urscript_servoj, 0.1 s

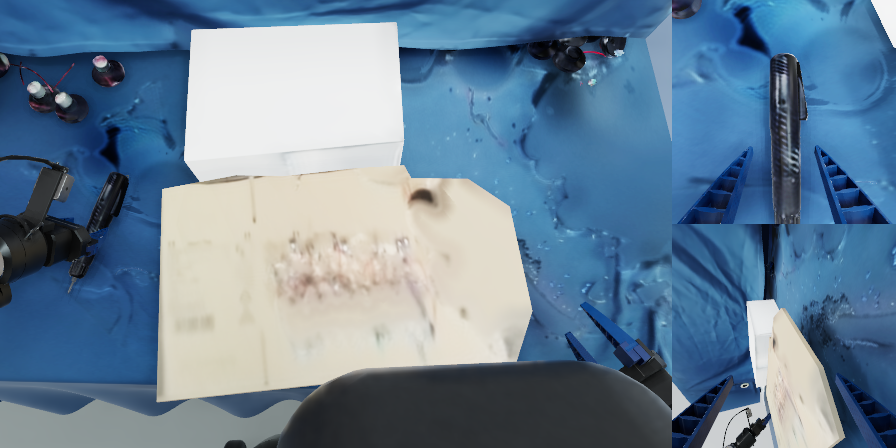R joints 49 -40 -9 -104 26 -41 52, 207 -331 151, 85 40 -33, -30 -15 -94, 100. L joints -17 65 -30 -72 -94 -36 -61, 420 439 49, 49 -16 -86, -32 -95 -1, 61. Camera 144 21 899, 30 -1 -96, -4 -100 0
servoj([0.8629, -0.6920, -0.1528, -1.8116, 0.4464, -0.7149, 0.9015]) # right
rq_move(3) # right
servoj([-0.3039, 1.1294, -0.5234, -1.2598, -1.6344, -0.6325, -1.0570]) # left
rq_move(100) # left

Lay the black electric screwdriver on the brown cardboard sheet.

rq_move(0) # right
servoj([-0.3297, 1.0839, -0.5328, -1.1979, -1.6276, -0.6392, -1.0168]) # left
rq_move(113) # left
